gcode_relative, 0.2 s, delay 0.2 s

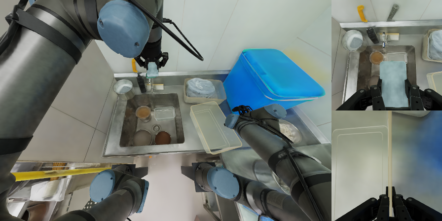R 333 -490 73, 18 16 -97, 23 -97 -12, 6. L 485 45 457, 32 7 -95, 6 -100 -5, 46. Camera 78 -10 753, 50 -1 -87, -2 -100 0

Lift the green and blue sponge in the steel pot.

T1 G91 G1 X0.0 Y0.0 Z0.0 A0.0 B0.0 C0.0 S0.0
T2 G91 G1 X33.5 Y21.4 Z-23.2 A0.0 B0.3 C6.5 S5.9
